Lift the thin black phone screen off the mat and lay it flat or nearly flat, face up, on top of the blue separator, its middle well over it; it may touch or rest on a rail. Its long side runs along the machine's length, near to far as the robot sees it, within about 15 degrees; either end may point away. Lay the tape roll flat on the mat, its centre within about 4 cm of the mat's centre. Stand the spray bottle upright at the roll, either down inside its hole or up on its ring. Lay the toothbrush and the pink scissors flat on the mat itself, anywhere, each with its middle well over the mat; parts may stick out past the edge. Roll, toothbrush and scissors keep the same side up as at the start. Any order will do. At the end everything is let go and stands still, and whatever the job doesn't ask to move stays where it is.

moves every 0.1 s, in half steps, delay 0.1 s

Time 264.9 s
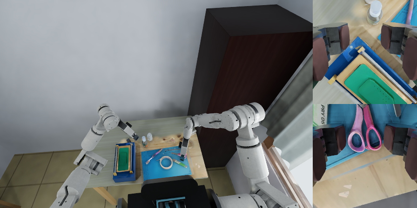C546 R547807396500600500536500593070e578633354 L452759414520596521573500432059e391713351

hold
R500500500500500500505
hold
hold
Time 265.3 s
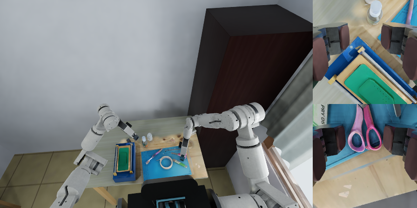C546 R547807396500600500536500593066e578633354 L452759414520596521573500432059e391713351

R500500500500500500507
hold
hold
R500500500500500500508
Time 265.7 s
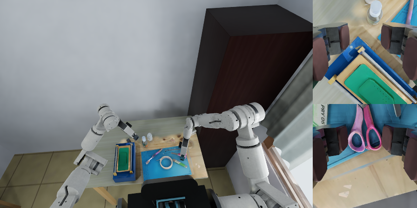C546 R547807396500600500536500593067e578633354 L452759414520596521573500432060e391713351

hold
hold
R500500500500500500508
hold
